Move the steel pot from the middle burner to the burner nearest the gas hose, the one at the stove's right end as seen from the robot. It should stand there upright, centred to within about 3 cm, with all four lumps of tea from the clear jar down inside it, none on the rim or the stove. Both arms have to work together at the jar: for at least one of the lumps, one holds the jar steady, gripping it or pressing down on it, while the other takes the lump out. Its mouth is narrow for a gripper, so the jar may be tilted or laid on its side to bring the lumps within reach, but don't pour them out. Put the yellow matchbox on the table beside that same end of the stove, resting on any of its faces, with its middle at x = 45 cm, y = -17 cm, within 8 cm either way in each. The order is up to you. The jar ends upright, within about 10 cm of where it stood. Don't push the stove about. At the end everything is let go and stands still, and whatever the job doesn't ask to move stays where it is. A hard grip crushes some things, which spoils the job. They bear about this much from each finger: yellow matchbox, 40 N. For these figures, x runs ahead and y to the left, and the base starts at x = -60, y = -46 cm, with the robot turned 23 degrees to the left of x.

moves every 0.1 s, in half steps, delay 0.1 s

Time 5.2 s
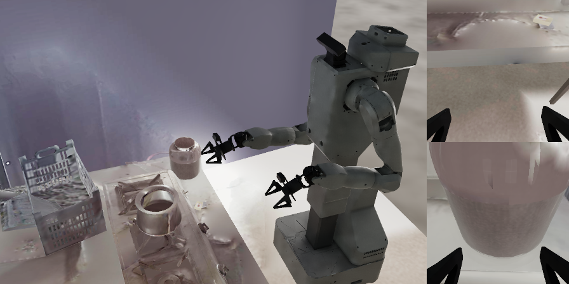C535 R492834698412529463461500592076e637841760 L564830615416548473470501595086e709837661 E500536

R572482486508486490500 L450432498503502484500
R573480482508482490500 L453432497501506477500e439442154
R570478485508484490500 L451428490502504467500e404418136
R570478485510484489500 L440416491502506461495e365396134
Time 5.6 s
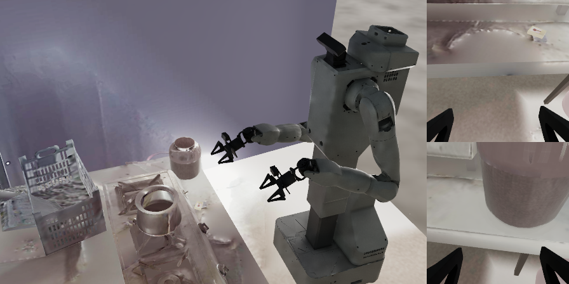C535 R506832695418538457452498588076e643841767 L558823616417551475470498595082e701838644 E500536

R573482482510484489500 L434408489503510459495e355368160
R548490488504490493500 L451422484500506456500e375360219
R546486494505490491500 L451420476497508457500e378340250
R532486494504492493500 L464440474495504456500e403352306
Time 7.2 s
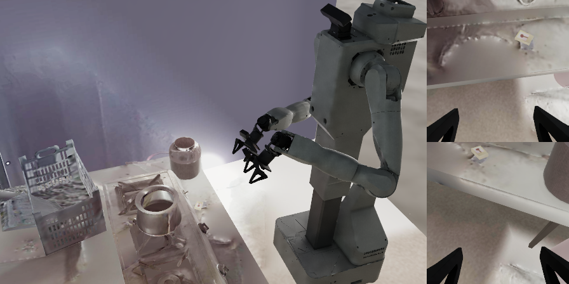C535 R534825687438556446433497574076e653805783 L539798615438577484476501597072e672788596 E500536

R531486495506494494500 L484470503502500488500
R545476490506490494500 L472450497503504490500
R532480492504494495500 L477450486499498496500
R520486496 L485462489498494493500
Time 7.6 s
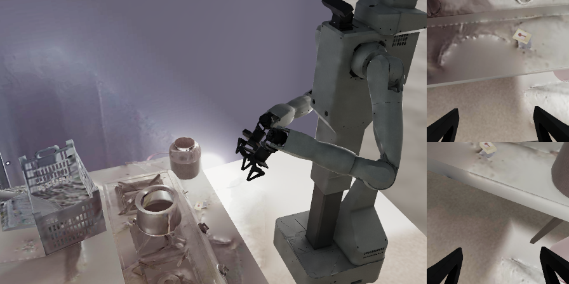C535 R539823685442560445429497571076e654795785 L536795617444582487478500598072e668778595 E500535

R533486496504492493500 L478458489500500494500
R528484497504494493500 L487474508502500486500
R544478489504490493500e503426516 L472456501504504489493e454378447
R532486492504494495500e503436511 L476450477497496491493e437300370
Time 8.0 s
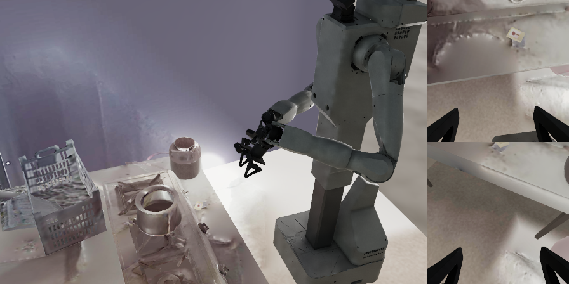C535 R544822685447564444426498568076e655787787 L534792618448585490479499598070e664767592 E500535

R520488496e502454507 L482458484497494491500e422272346
R531484495504494493500 L470448469496492486500e392248343
R547478490507488492500 L459446464499492479500e369238354
R559478486507486492500 L452438459501492471500e351226369
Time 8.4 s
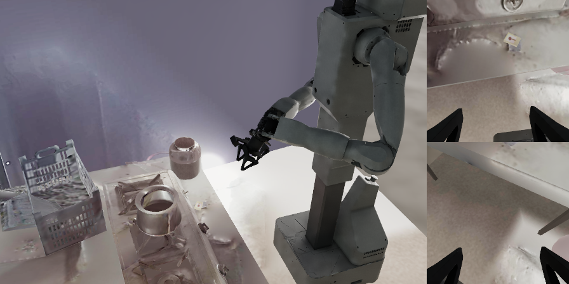C535 R550820683452568444423499564076e655780788 L531786621450586491481500598064e656749582 E500535

R539488492504492495500 L443422454503492465496e339210382
R513494500 L434404445502490461500e328194395
R504496501 L439406436502488463500e341204406
L436396426500488460500e343200419
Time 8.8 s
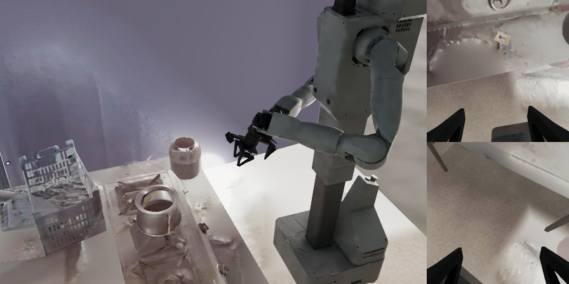C535 R557818681458570443420500560076e655779790 L527784626454589495485498599060e647739576 E500535

L442402420499486464500e360216427
L439394417500484462500e364226439
L446398415499484466500e381244446
L451402412497484472500e398264452
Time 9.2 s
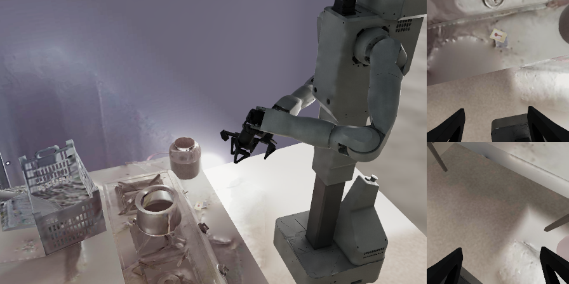C535 R557819681458571443420500560076e655779790 L524782627460592497487498599060e638727572 E500535

L449398412499484472500e403278462
Re491500510 L450400416498484474500e418308469
Re491482508 L450398421497484476496e426320482
R497496501 L450400429499486479500e433334493
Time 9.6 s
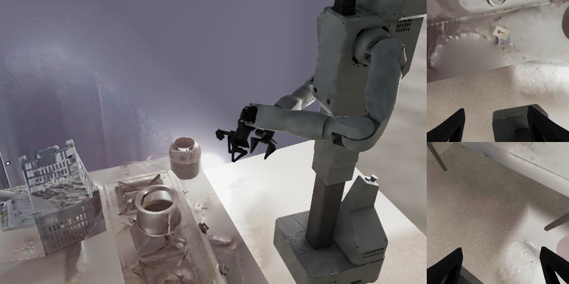C535 R557819682458571444420500560076e655778791 L522778624468595496485499599059e631714570 E500535

R501494498 L453408438499488483500e444366498
R501490496 L454422453498492487500e451394507
R501496496 L461440472499496491500e466436508
L471454491
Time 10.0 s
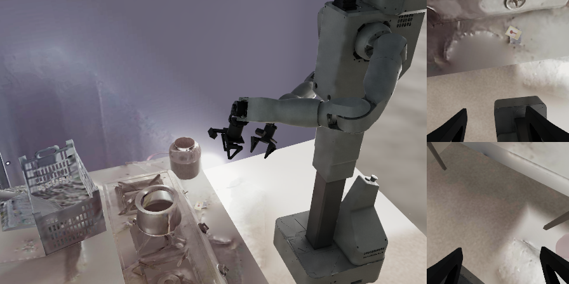C535 R557819682458571444420500560076e655772792 L516768616477597495479500598056e624698569 E500535

R498504499 L488476505501500496500
R499506497e494480500
L501496503
R498496499 L499492502
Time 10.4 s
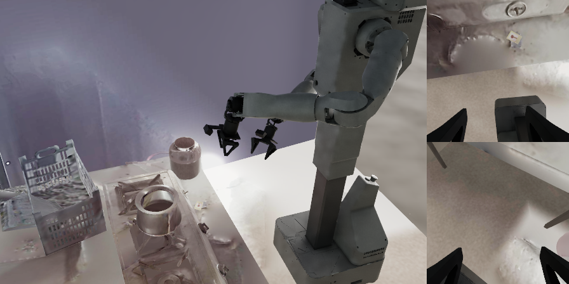C535 R558820682458572444420500560076e655769791 L514764615478597495479500598056e622693570 E500535

R496500501 L499494502
L500496500
hold
L499496502
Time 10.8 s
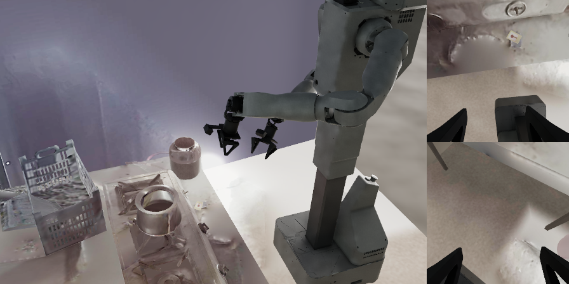C535 R558819681458571444420500560076e654769791 L514764615478597495479501598056e621693571 E500535

L499496502
hold
hold
hold
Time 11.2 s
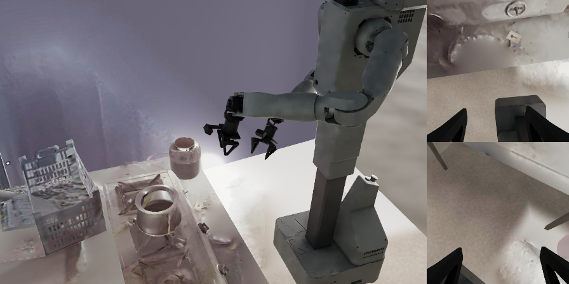C535 R558819682458571444420500560076e654769791 L514764615478597495479500598056e621693571 E500538

hold
hold
L500496500
hold
hold
hold
hold
hold
R500496500
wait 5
L500498500500500500500 E500594
E500594
E500552
L500496500 E500508
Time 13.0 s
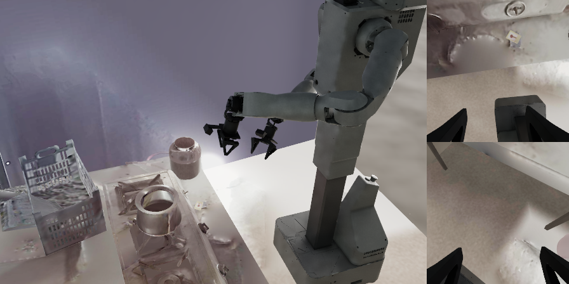C535 R558819682458571444420500560076e654769791 L514764615478597495479500598056e621693571 E500553

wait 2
B505501500
B509503501
B514505500
B517506500
